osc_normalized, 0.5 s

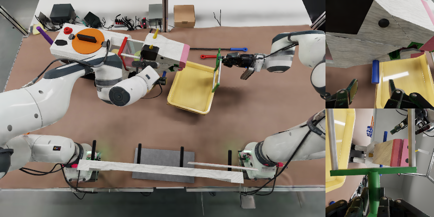R 501 -302 267, 14 99 -4, -15 6 99, 20. L 353 40 309, 60 -36 -72, -24 -93 27, 53. Camera -85 10 1040, 35 2 -94, 0 -100 -2

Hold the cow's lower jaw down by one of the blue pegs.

[0.137, 0.341, -0.013, 0.089, 0.156, -0.128, 0.99, 0.000, 0.000, 0.000, 0.000, 0.000, 0.000, -0.26]
